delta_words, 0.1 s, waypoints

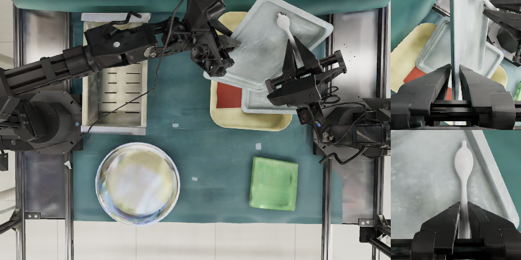R 200 552 175, -27 15 95, 81 -51 31, 7. L 80 570 183, 82 55 17, 39 -31 -87, 7. Camera 859, -1 100 -2, 100 1 0

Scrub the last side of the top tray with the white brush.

R left 37 up 22 away 6 ccw 3 tipright 1 close 7 L right 1 up 1 tipaway 0 close 7
